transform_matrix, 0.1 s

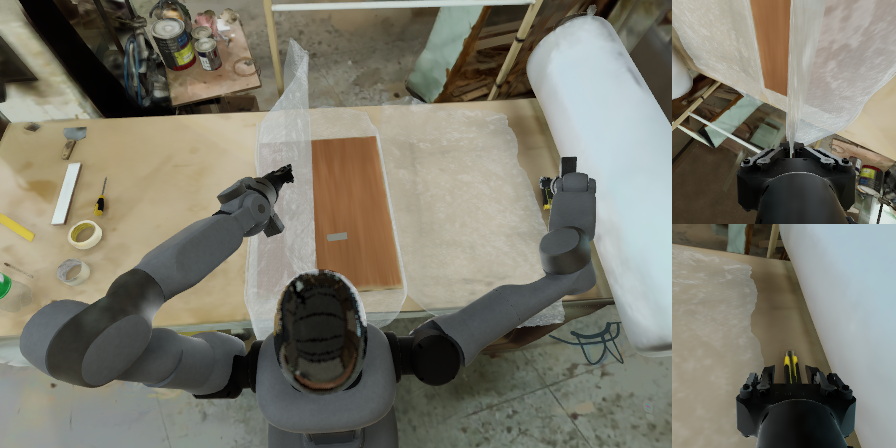R 603 -815 108, 61 -34 -72, -22 -94 26, 46. L 499 73 388, 80 -26 -54, -3 89 -46, 6. Camera -144 -11 1209, 49 -3 -87, -6 -100 0
right matrix: 0.764 -0.219 0.607 0.603 0.003 -0.939 -0.343 -0.815 0.645 0.264 -0.717 0.108; gripper: 0.046
left matrix: -0.600 -0.029 0.799 0.499 -0.387 0.885 -0.258 0.073 -0.700 -0.464 -0.543 0.388; gripper: 0.006

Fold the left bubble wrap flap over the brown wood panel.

right matrix: 0.764 -0.218 0.607 0.603 0.003 -0.940 -0.342 -0.815 0.645 0.263 -0.717 0.108; gripper: 0.045
left matrix: -0.598 -0.018 0.801 0.497 -0.364 0.897 -0.251 0.046 -0.714 -0.442 -0.543 0.369; gripper: 0.000
